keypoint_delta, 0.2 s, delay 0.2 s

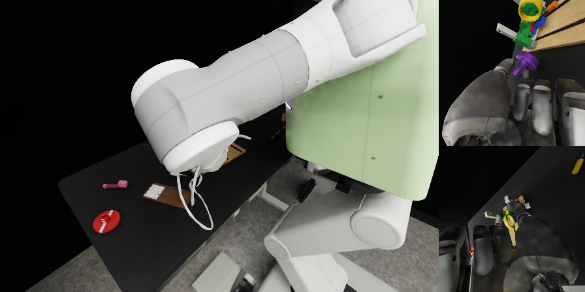R 54 352 820, -70 32 64, 65 -8 75, 29, tips -46 -77 197, -44 -113 198, -24 -79 96, -4 -83 91, 16 -88 80. L -88 465 638, 10 21 97, -31 94 -17, 18, tips -42 81 194, -42 107 195, -25 76 99, -5 79 94, 14 82 85. Camera 564, 0 57 82, 100 0 0

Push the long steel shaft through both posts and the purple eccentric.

R500500500497500496503500503t500499500i500500500 L528499553514459509494491500t500499500i500501500r500500500
